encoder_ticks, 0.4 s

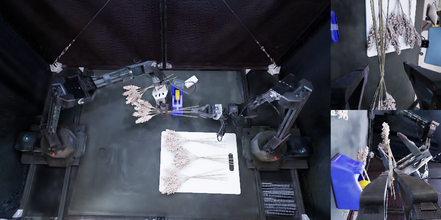R joints -53 19 64 -54 -88 -94, 140 -135 119, -3 100 3, -17 -3 99, 4. L joints 34 34 -17 -47 84 32, 128 -6 123, -67 -29 -68, -70 -5 71, 55. Camera -168 -18 971, 34 1 -94, 2 -100 0
1449,2261,2779,1439,1041,982,4,2436,2438,1853,1518,3008,2413,55

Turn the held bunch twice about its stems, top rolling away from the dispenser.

1456,2258,2794,1447,1043,564,0,2456,2469,1839,1473,3041,2424,6
